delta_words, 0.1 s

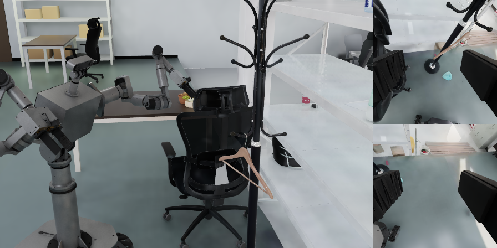R -419 520 1192, 67 68 -31, -19 -24 -95, 72. L 36 570 2031, 67 70 -25, -13 -21 -97, 72. Base. Camera 1739, 0 34 94, 100 0 0

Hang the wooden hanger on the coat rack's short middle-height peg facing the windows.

R right 0 L tipaway 0 B507493500
